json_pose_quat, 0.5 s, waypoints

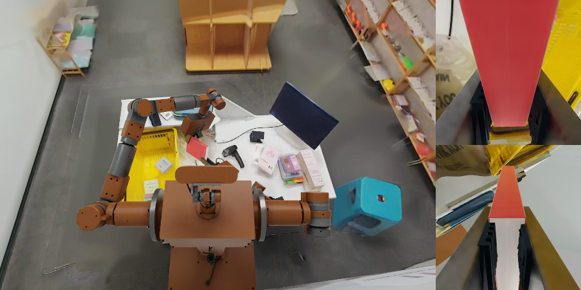R 316 31 296, 72 68 -13, -56 67 49, 11. L 421 106 312, -29 39 -87, -54 68 49, 18. Camera -176 -23 1370, 47 -1 -88, -1 -100 1
{"right": {"position": [0.316, 0.031, 0.296], "rotation": [0.530, -0.093, 0.746, 0.393], "gripper": 0.011}, "left": {"position": [0.421, 0.106, 0.312], "rotation": [0.077, 0.315, -0.915, -0.242], "gripper": 0.018}}

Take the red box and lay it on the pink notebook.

{"right": {"position": [0.320, 0.019, 0.293], "rotation": [0.515, -0.075, 0.762, 0.385], "gripper": 0.000}, "left": {"position": [0.435, 0.093, 0.356], "rotation": [0.075, 0.357, -0.903, -0.226], "gripper": 0.088}}
